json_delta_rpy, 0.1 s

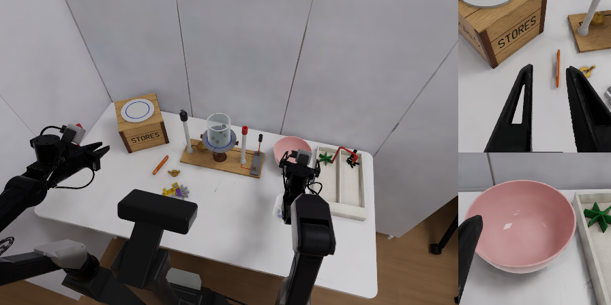R 468 -303 162, 97 -10 -24, -10 -99 1, 97. L 283 299 277, 89 -17 -42, -18 -98 1, 28. Camera -138 -195 965, 57 14 -81, 24 -97 0

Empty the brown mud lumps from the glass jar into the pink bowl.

{"right": {"position": {"x": -5.6, "y": 21.6, "z": 4.1}, "rotation": {"roll": -0.3, "pitch": 0.2, "yaw": 2.2}, "grip": 1.00}, "left": {"grip": 0.29}}
